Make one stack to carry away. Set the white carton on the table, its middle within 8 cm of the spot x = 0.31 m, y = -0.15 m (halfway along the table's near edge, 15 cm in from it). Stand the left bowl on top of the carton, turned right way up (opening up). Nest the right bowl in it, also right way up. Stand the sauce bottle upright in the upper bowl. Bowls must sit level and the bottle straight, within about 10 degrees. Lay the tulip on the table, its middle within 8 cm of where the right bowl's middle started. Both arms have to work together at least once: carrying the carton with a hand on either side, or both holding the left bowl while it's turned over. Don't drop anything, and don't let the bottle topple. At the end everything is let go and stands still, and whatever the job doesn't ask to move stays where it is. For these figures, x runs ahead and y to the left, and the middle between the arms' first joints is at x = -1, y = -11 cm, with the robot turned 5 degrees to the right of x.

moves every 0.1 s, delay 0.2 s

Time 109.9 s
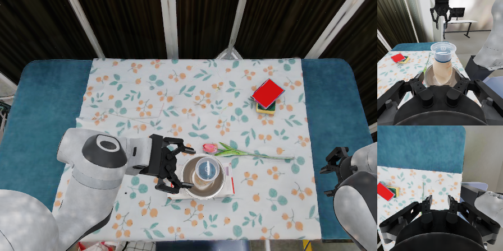C568 R592655271501600500501500400044e572552160 L504664283586551494493502400085e442547203

L452468491
L468477489
L479484489
L491492489497501498500
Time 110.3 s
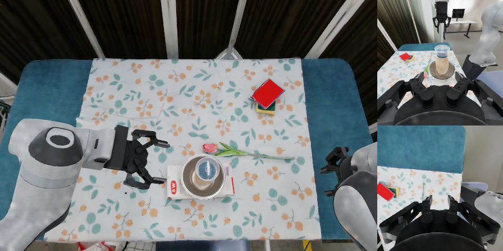C568 R592655271501600500501500400044e572552160 L488654284586551495493502400085e440546195

L498496489497501498500
L501499490497501498500
L501499490497501498500
L501499491497501499500
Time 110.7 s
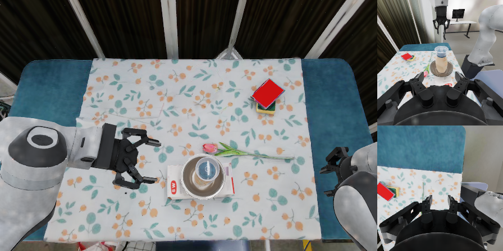C568 R592655271501600500501500400044e572552160 L485653283586551495493502400085e440547192

L501499491
L500499493
L500499495
L499499497
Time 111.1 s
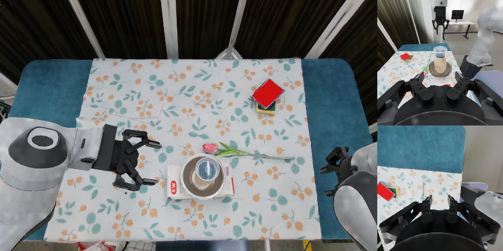C568 R592655271501600500501500400044e572552160 L486653282586550494493500400085e440547192

hold
hold
hold
hold
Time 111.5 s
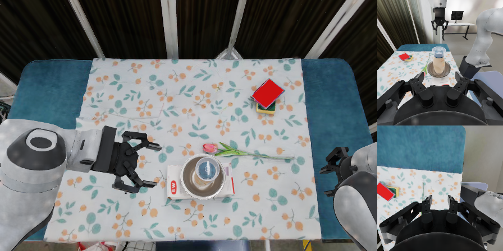C568 R592655271501600500501500400044e572552160 L485652281586550493493500400085e440547191

hold
hold
hold
hold
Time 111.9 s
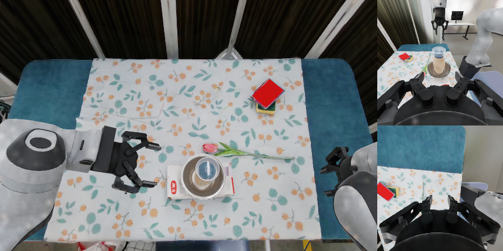C568 R592655271501600500501500400044e572552160 L485652281586550493493500400085e440547191

hold
hold
hold
hold
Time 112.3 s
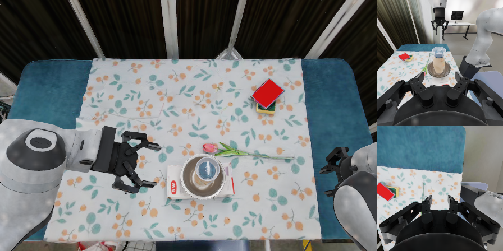C568 R592655271501600500501500400044e572552160 L485652281586550493493500400085e440547191

hold
hold
hold
hold
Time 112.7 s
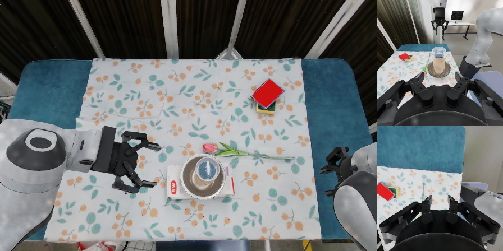C568 R592655271501600500501500400044e572552160 L485652281586550493493500400085e440547191

done
